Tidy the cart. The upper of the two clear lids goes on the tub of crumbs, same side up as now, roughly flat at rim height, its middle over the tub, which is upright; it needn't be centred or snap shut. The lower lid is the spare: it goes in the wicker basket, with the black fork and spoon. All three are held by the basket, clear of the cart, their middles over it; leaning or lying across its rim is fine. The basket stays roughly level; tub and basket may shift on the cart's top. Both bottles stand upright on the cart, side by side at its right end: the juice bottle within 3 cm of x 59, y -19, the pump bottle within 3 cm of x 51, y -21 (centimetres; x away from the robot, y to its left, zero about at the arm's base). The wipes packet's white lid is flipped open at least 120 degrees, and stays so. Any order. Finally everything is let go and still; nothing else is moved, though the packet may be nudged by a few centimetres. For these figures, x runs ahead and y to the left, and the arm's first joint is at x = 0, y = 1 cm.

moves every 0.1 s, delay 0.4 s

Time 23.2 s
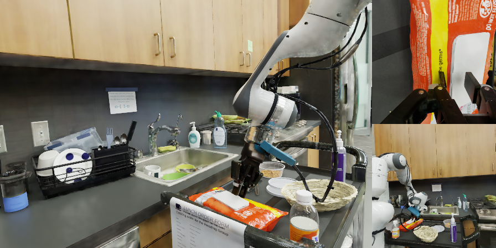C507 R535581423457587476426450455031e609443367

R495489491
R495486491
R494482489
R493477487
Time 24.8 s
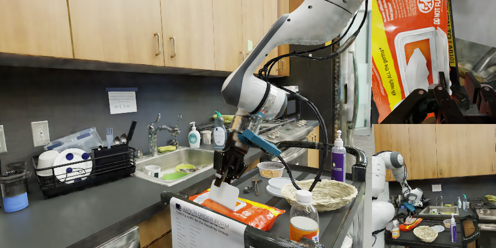C507 R520570415455586475427449456031e609441362

R488512492
R489512494
R491508496
R493505497
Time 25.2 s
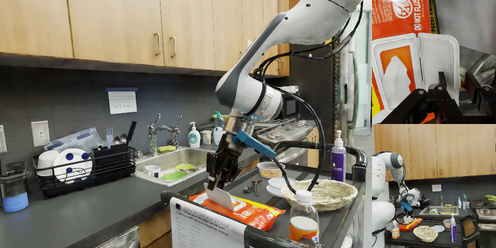C507 R514571410456586474427449455031e607442362

R497499499
R499494500
R502482502
R505473502
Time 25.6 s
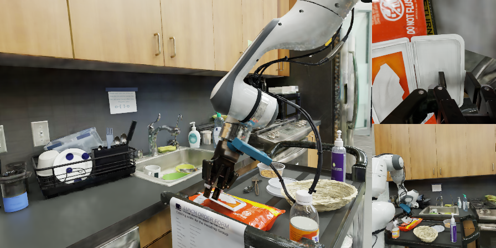C507 R511575407457586475426450455031e604443363

R512464504
R520457505
R521464503
R520473499498500498500
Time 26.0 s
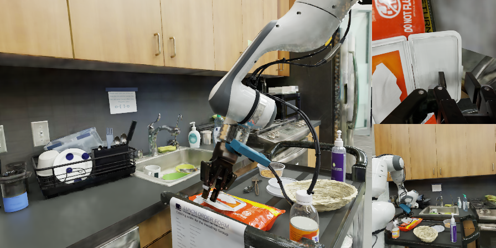C507 R510575408456586475426450455031e603444363

R518484495497500497500
R517491492497500496500
R516493491498500496500
R516493492498500496500
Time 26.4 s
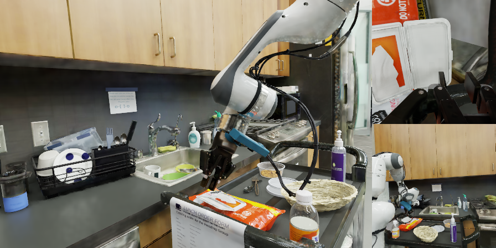C507 R510568411454586476427449455031e606442361

R515493493498500497500
R515492493498500497500
R515492493498500497500
R515492493498500497500
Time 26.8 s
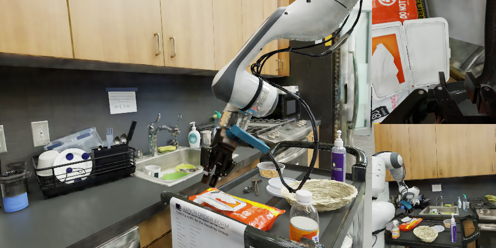C507 R511566411455586476427449456031e608441361

R515492493498500497500
R515492493498500497500
R514492494
R510493495
R506495496
R503498497
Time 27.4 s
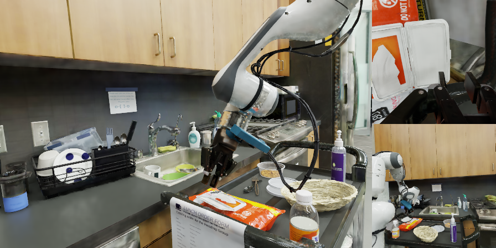C507 R511566411456586475426449456031e608441361

R502500497
R501500498
hold
hold
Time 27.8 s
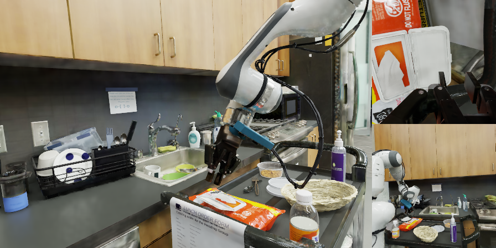C507 R514564410457586474425450456031e610440359

hold
R504500505501503499506
R508501510502505498506
R521503527503512494505
R532505541505517491500
R545507558506524488500
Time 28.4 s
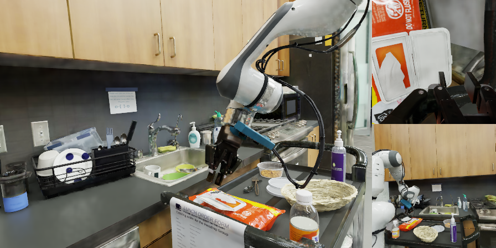C507 R515564410457587474425450457031e610440359

R553507568507528486500
R558508574506531484500
R559508575505532484500
R557509576503533484500
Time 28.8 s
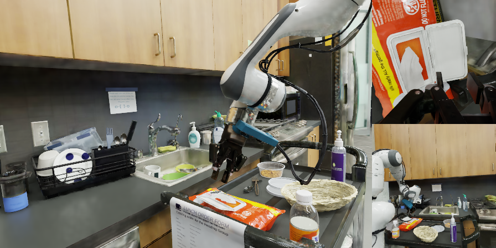C507 R521565417461590481417456465037e612440359

R554510578502533484500
R551512581500533483500
R550515583497532482500
R541526575496528484500
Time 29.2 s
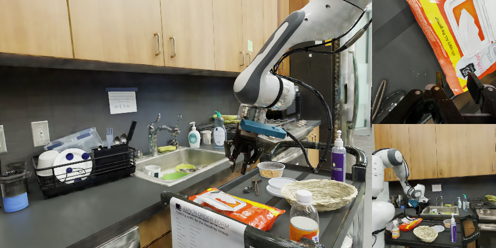C507 R540567438474596496404473491037e614440361

R532536566496523487500
R516544547497515491500
R504546531498508494500
R496539519499503496500
